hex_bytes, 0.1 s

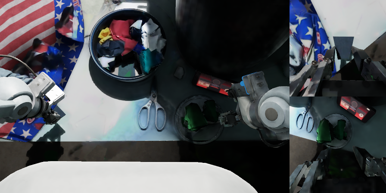R 237 996 236, -15 97 17, 94 9 32, 49. L -279 1094 266, 10 99 10, 72 0 -69, 35. Camera 1174, 0 96 29, 100 0 0

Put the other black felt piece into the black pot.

80080080080080080082383C7F77F37FD7F57FEFFF
